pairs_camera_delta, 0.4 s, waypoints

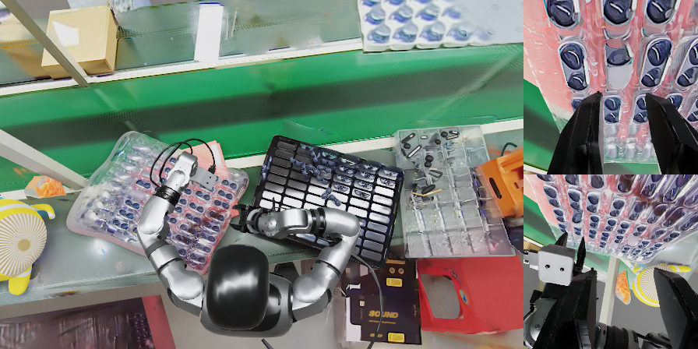R -81 118 946, -68 -5 73, -21 97 -13, 39. L -244 9 1078, -20 23 95, -39 88 -29, 30. Camera 1139, 0 -30 -95

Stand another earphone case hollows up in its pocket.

R: position x=+0 y=+0 z=+0 grip=+1 | L: position x=-2 y=+10 z=+44 rotation rx=+0.7 ry=+0.7 rz=-1.0 grip=-1
